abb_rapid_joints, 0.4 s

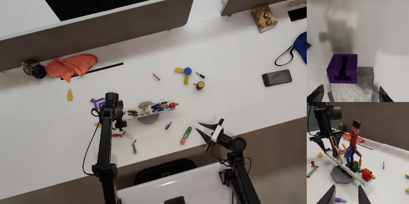R joints -9 53 15 35 -54 -3, 286 -203 205, 70 71 -6, 71 -70 -1, 28. L joints -16 136 131 -81 9 -103, 451 147 86, -1 -18 -98, 100 -5 0, 64. Camera 277 27 1353, 16 -4 -99, -26 -97 0
T_ROB_R: MoveAbsJ [-8.9,53.5,15.4,34.8,-53.6,-3.4], vmax, fine, tool0;
T_ROB_R: g_MoveTo 28.1;
T_ROB_L: MoveAbsJ [-16.2,135.8,131.3,-81.4,8.9,-102.7], vmax, fine, tool0;
T_ROB_L: g_MoveTo 64.4;

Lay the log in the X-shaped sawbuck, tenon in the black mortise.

T_ROB_R: g_MoveTo 28.7;
T_ROB_L: MoveAbsJ [-15.5,137.8,141.5,-90.1,8.8,-102.3], vmax, fine, tool0;
T_ROB_L: g_MoveTo 65.8;
